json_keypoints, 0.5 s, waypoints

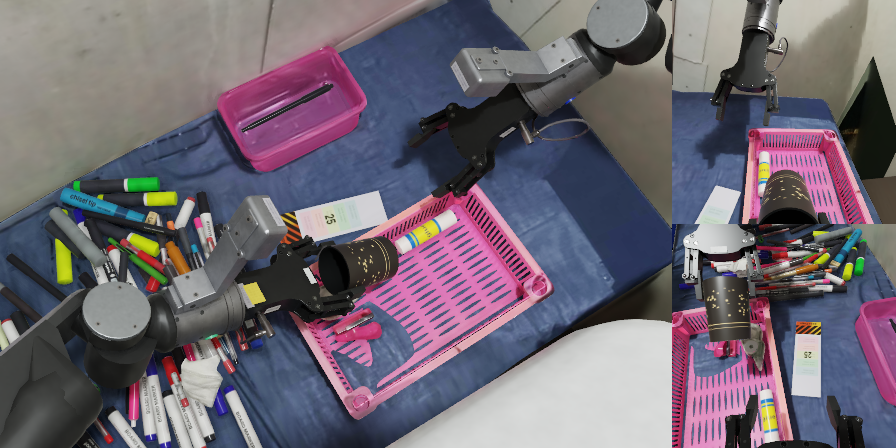R 364 -239 153, 13 74 -66, 97 -22 -6, 66. L 311 -70 153, -10 -86 -50, -99 5 11, 59. Camera 124 51 900, 30 -19 -94, -54 -84 0
{"right": {"points": [348.0, -327.9, 232.3, 322.1, -229.6, 155.6, 405.5, -248.7, 150.8]}, "left": {"points": [323.3, 33.1, 212.8, 272.1, -68.3, 157.6, 350.4, -72.5, 149.1]}}

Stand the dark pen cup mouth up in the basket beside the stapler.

{"right": {"points": [376.6, -312.4, 263.1, 345.7, -269.1, 147.2, 427.5, -295.8, 147.4]}, "left": {"points": [267.2, -9.2, 253.4, 230.4, -70.1, 151.8, 292.5, -63.7, 144.9]}}
